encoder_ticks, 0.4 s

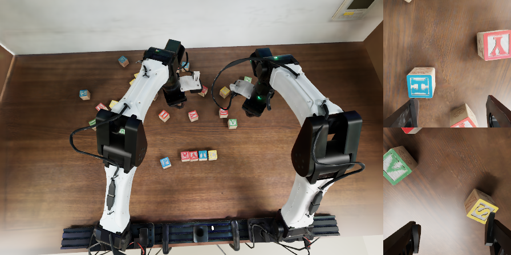R joints 6 120 98 -68 1 -49, 406 -210 90, 0 -1 -100, 83 -56 0, 61. L joints -21 138 126 -72 7 57, 456 61 84, 5 -16 -99, -97 -24 -1, 57. Camera 70 25 794, 36 -1 -93, -4 -100 0
2117,3418,3158,1278,2056,1489,61,1810,3620,3486,1231,2130,2696,57

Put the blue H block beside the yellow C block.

2117,3418,3158,1278,2056,1489,62,1866,3723,3610,1234,2190,2744,58
